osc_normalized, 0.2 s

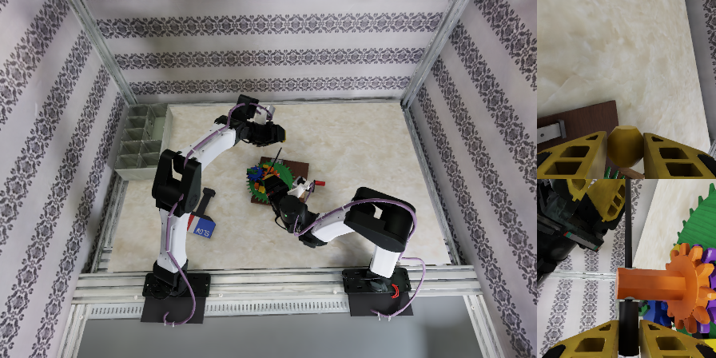R 294 18 138, 91 40 -13, -7 -16 -99, 12. L 446 -26 151, 24 -75 -61, -28 -66 70, 21. Camera -177 22 957, 50 0 -87, -2 -100 -1

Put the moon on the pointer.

[0.000, 0.000, 0.000, 0.000, 0.000, 0.000, 1.00, -0.027, 0.015, -0.016, -0.001, 0.009, 0.000, 0.79]
